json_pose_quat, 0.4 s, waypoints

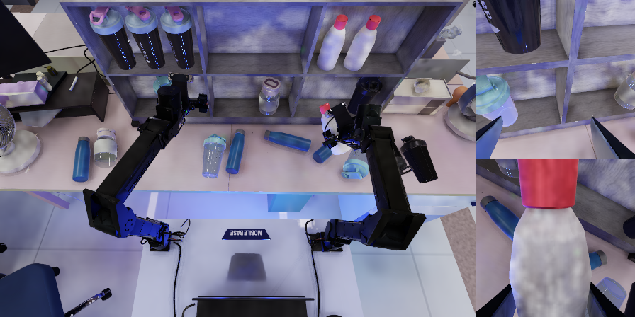R 348 -316 199, 60 14 -79, 42 -89 17, 63. L 442 196 291, 91 -15 -39, -16 -99 1, 86. Camera -162 25 952, 47 1 -88, 0 -100 -1
{"right": {"position": [0.348, -0.316, 0.199], "rotation": [0.010, 0.915, 0.235, 0.327], "gripper": 0.063}, "left": {"position": [0.442, 0.196, 0.291], "rotation": [0.049, 0.832, -0.067, 0.548], "gripper": 0.086}}

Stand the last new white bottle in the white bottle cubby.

{"right": {"position": [0.407, -0.392, 0.297], "rotation": [0.016, 0.830, 0.116, 0.545], "gripper": 0.022}, "left": {"position": [0.382, 0.170, 0.214], "rotation": [0.027, 0.939, -0.061, 0.337], "gripper": 0.087}}
